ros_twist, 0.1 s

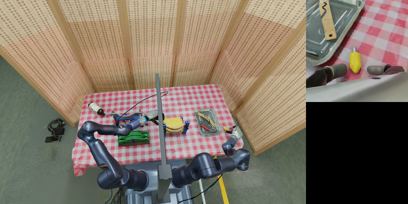R 368 -617 32, 70 31 -64, 41 -91 0, 34, tips -11 91 121, -27 119 148, -30 76 98, -43 78 82, -58 81 72. L 368 -60 258, -39 -75 -54, 88 -48 2, 21, tips -3 92 115, 16 111 146, 17 78 90, 32 83 76, 51 85 69. Camera -151 23 1282, 56 -2 -83, -7 -100 -2

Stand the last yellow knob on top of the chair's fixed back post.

right_twist: {linear: {x: 0.000, y: 0.000, z: 0.000}, angular: {x: 0.00, y: 0.00, z: 0.00}}
right_gripper: {position: 0.040}
right_thumb: {thumb_x: 0.000, thumb_y: 0.000, thumb_z: 0.000}
right_index: {index_x: 0.000, index_y: 0.000, index_z: 0.000}
right_middle: {middle_x: 0.000, middle_y: 0.000, middle_z: 0.000}
right_ring: {ring_x: 0.000, ring_y: 0.000, ring_z: 0.000}
right_little: {little_x: 0.000, little_y: 0.000, little_z: 0.000}
left_twist: {linear: {x: 0.010, y: -0.029, z: -0.001}, angular: {x: -0.12, y: 0.07, z: 0.03}}
left_gripper: {position: 0.000}
left_thumb: {thumb_x: 0.000, thumb_y: 0.000, thumb_z: 0.000}
left_index: {index_x: 0.000, index_y: 0.000, index_z: 0.000}
left_middle: {middle_x: 0.000, middle_y: 0.000, middle_z: 0.000}
left_ring: {ring_x: 0.000, ring_y: 0.000, ring_z: 0.000}
left_little: {little_x: 0.000, little_y: 0.000, little_z: 0.000}
